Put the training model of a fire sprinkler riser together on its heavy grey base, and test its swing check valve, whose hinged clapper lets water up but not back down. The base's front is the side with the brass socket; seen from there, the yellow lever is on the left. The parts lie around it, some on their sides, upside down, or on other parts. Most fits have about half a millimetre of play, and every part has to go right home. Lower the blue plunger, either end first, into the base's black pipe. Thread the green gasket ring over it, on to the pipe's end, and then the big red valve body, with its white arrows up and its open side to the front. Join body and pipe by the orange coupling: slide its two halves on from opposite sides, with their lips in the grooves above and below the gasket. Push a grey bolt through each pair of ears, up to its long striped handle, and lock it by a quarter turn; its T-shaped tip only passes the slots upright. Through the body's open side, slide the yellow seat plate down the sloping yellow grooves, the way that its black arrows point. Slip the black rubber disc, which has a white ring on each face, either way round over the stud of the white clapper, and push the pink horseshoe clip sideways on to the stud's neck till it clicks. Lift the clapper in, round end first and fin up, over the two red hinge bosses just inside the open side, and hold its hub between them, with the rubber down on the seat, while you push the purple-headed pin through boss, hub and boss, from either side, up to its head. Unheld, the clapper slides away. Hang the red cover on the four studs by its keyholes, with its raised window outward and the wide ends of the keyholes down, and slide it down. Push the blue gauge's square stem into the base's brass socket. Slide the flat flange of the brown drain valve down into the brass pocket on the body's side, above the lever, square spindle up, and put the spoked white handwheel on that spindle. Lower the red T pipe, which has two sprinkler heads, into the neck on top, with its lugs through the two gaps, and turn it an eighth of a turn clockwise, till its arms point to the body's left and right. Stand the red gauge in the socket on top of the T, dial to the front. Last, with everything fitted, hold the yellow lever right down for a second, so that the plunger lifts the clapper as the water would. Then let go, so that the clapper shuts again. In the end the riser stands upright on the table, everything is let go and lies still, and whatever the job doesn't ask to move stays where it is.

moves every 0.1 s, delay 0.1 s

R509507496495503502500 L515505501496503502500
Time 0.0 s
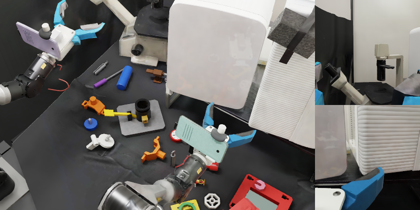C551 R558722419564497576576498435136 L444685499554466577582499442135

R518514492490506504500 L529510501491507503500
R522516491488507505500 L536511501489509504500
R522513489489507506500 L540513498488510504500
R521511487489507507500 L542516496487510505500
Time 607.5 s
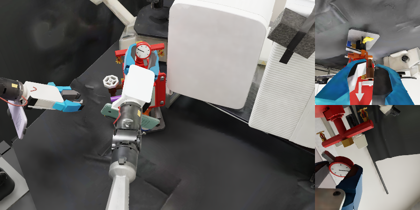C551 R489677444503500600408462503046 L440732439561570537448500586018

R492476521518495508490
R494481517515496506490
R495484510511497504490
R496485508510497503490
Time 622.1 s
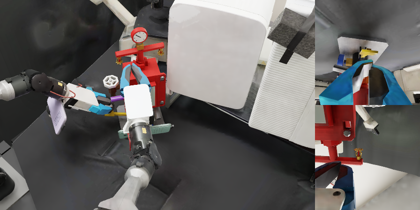C551 R478694444479495598402503479000 L461757452558577527457500590000

R490494509
R494496505
R495497505
R495497506
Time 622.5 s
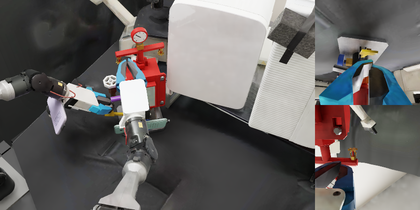C551 R476692446478495597402502478000 L461757452558577527457500590000

R494496507500499501500
R494496507
R494496506
R494498504
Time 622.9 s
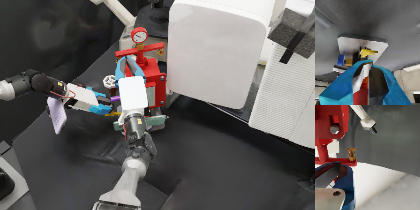C551 R475692449478495597403503478000 L461757452558577527457500590000

R495499502
R498498501
R498498500
R499498500
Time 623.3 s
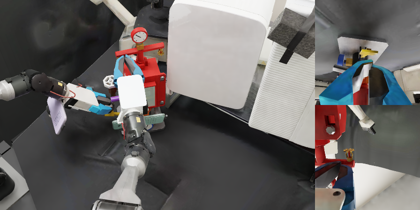C551 R474692450477496597403502477000 L461757452558577527457500590000

R499498500
R499498500
hold
hold
hold
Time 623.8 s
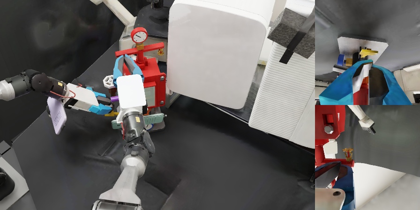C551 R474691450477495597403502477000 L461757452558577527457500590000

hold
R499499502
R499498503
R499499505
R499501506
R499502506
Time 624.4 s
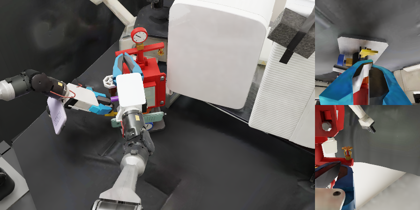C551 R473690451477495597403501477000 L461757452558577527457500590000

R499502505
R499501504
R499501503
R499501503
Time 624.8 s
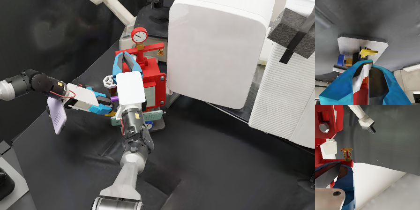C551 R473691452477495597403501477000 L461757452558577527457500590000

R499501503
R499501502
R499502501
hold
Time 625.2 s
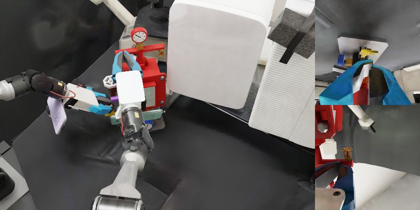C551 R473691453477495597403500477000 L461757452558577527457500590000

hold
hold
R502502494
R504502487
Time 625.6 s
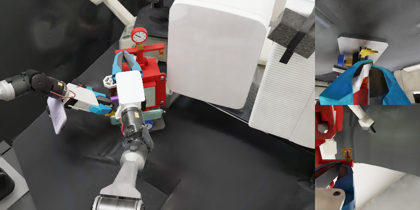C551 R473691453477495597403501477000 L461757452558577527457500590000

R512506477
R520507469501501500500
R524506466502502500500
R526509469501502500516
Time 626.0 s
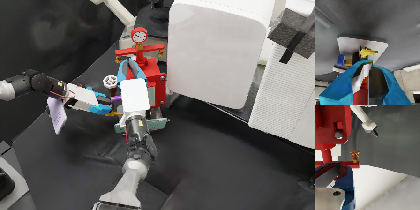C551 R478695447479497598402501479000 L461757452558577527457500590000

R529511473501503500516
R529513476501503500510
R529515480500503499521
R530517483500503498520
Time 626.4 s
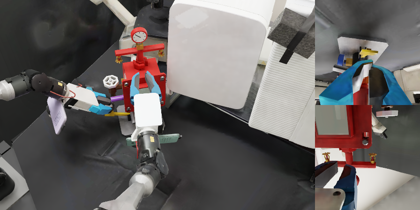C551 R489700439485498599401500485020 L461757452558577527457500590000

R530518485500504498509
R530521487499504497517
R530525489497504496517
R531526490497505496508
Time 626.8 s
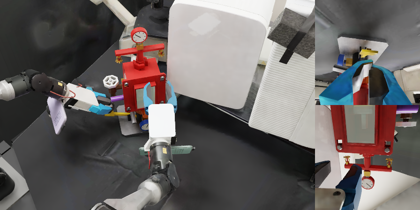C551 R503706434492499600400503492050 L461757452558577527457500590000

R530525490496504496512
R527523490496504497511
R522519491496503498505
R516516493497502498500
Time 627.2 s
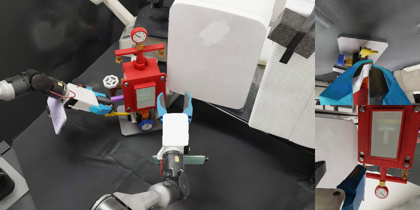C551 R513713431499504600400506498061 L461757452558577527457500590000

R509512494
R506509495498500499500
R505508495498500500500
R505508495498501500500
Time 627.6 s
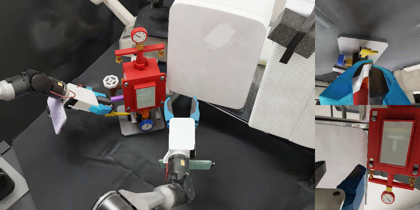C551 R517716429502507600400508501061 L461757452558577527457500590000

R506508496
R506508496498501500500
R507509496
R506508496497501500500
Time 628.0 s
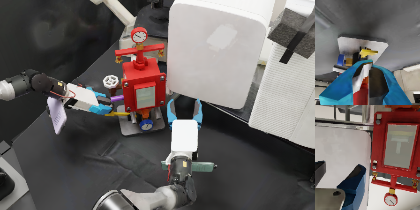C551 R520718428503508600400508503061 L461757452558577527457500590000

R504507496
R502505497
R501503498
R500502498
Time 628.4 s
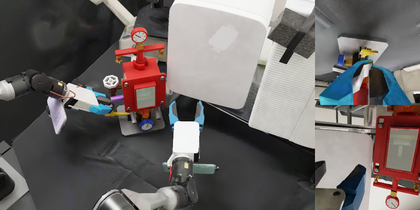C551 R521719428504509599400508503061 L461757452558577527457500590000

R500502498
R500502498
R500502498
hold
hold
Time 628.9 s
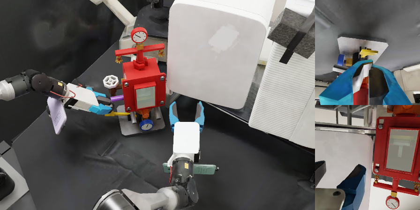C551 R521720428504510599400508503061 L461757452558577527457500590000

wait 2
L498506499500501501500
L496512499
L495517498
L494519498
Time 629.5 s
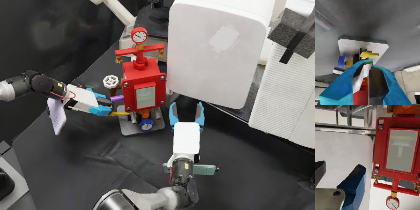C551 R521720427504510599400507503061 L461760451558577527458500591000

L494519499
L493521499
L492526497
L492528495498500502500
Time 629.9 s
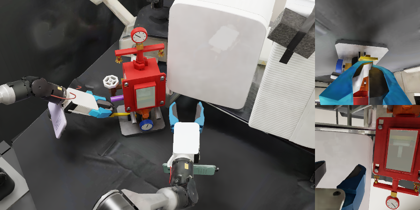C551 R521720427504510599400507503061 L461762453560574529457499590000

L491526493497501503500
L491529490496501504500
L491532489495501505500
L491533488494501506500
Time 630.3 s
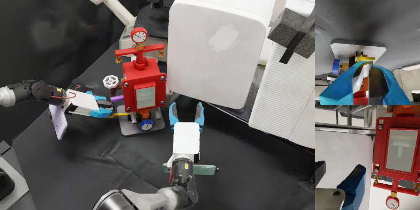C551 R521720427504510599400507503061 L461763455562572532456498590000

L491535486494502506500
L491536485494503506500
L490537482494503507500
L488539480493503507500
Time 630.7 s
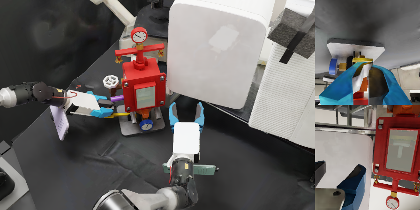C551 R521720427504510599400507503061 L462764456562571533455498589000

L487538480493503507500
L487538479492504508500
L487537480493504508500
L487536479492504508500
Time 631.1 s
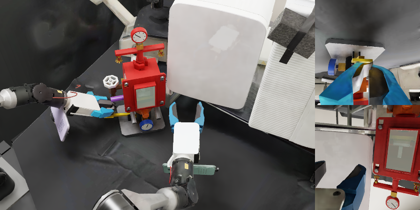C551 R521720427504510599400507503061 L462764456563570534454497589000

L487536479492503508500
L487536479492503508500
L487536479492503508500
L487535480492503508500
L487535479492503508500
L487535479492503508500
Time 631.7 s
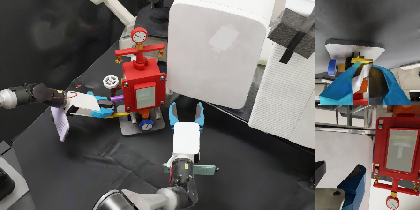C551 R521720427504510599400507503061 L462764456563570534454497589000

L487535479492504508500
L487535479492504508500
L487535479493504508500
L487535479492504508500
L487535480492504508500
L488523479492504508500
L489511479492504508500
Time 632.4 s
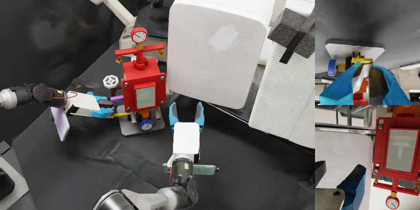C551 R521720427504510599400507503061 L462764456562570534454497589000

L490501479492504507500
L491492480493503507500
L492491482495503505500
L493491487496502504500
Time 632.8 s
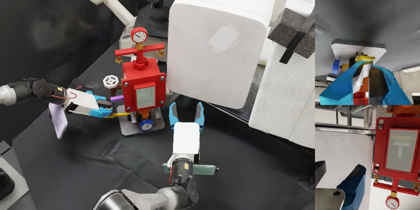C551 R521720427504510599400507503061 L461762454560575530456499590000

L495494489497502503500
L496493491498501502500
L497495493
L498496495
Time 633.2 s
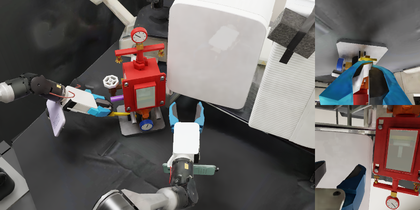C551 R521720427504510599400507503061 L460760452558577527457501590000

L498496495
L499496495
L499496495
L499496495
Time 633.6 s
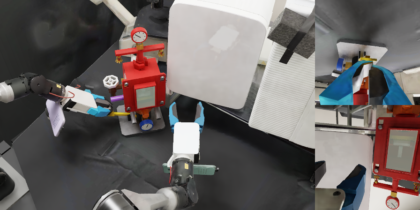C551 R521720427504510599400507503061 L460760452558577527457501590000

L499496496
L500497499
L500497500
L500498501
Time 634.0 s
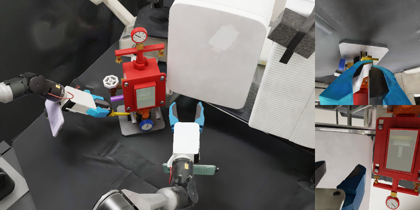C551 R521720427504510599400507503061 L459759451558577527457500591000

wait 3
L499503500
L498507499499500501500
L496513497498501502500
L494519495497501504500
L492525492497502505500
L491529490495502505500
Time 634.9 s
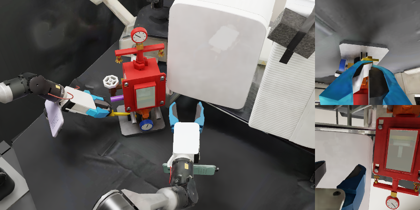C551 R521720427504510599400507503061 L459760450557578526458500591000

L489533488495502506500
L489533487494502506500
L490532487494501506500
L489533486493501506500
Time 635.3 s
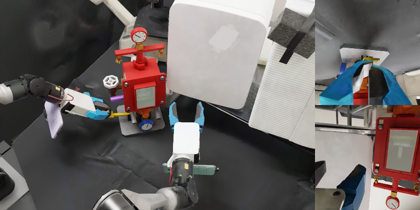C551 R521720427504510599400507503061 L458762450557578526459499591000

L488536486493501506500
L487537485492502506500
L487537484492502506500
L488536484492502506500
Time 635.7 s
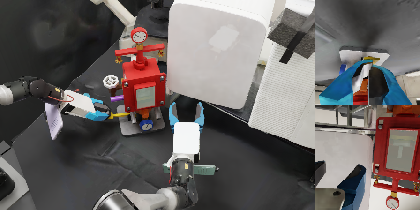C551 R521720427504510599400507503061 L458764450557578526459499591000

L488537484492502507500
L489535484493501506500
L490532485493501506500
L490529487493501506500
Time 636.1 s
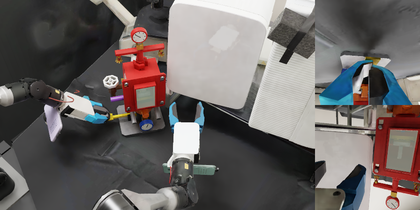C551 R521720427504510599400507503061 L456767448556580524460500591000

L492525489494501505500
L492524489494501505500
L492524489494501505500
L493521490495501504500
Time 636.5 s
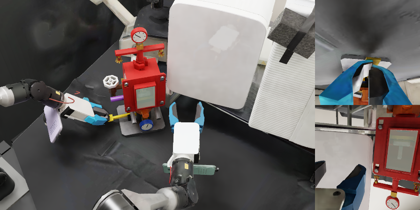C551 R521720427504510599400507503061 L456770448554581523460501591000

L494514492496501503500
L497507495
hold
L502496503
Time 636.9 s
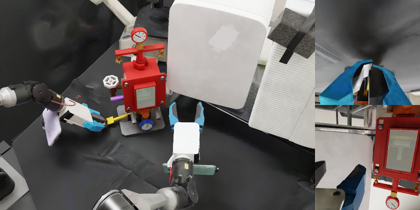C551 R521720427504510599400507503061 L453775444551584518460504592000

L503495504
L503495504
L502495504
L502496504
L502496504
L502496504
